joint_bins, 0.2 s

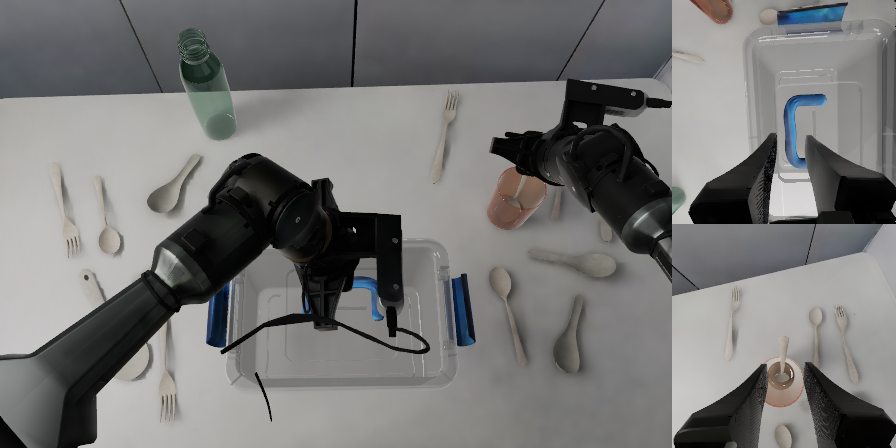R joints 9 96 -67 -23 37 41, 423 -290 172, 53 -15 -83, -28 -96 0, 35. L joints -44 102 -90 -12 68 51, 265 -8 201, 6 -28 -96, -100 0 -6, 25. Camera 45 10 834, 40 -2 -92, -5 -100 0

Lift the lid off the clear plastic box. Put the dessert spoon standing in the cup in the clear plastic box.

129 137 125 118 127 146 98 129 134 129 127 128 132 68
